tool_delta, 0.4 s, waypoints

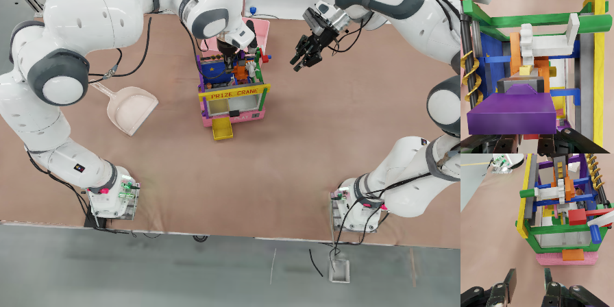R 255 779 626, -55 78 -30, -22 21 95, 35. L -4 804 626, 0 100 -1, 13 -2 -99, 17. Camera 1090, 1 95 32, 100 -1 0

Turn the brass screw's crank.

R495557499503530512499 L496504499498500500484
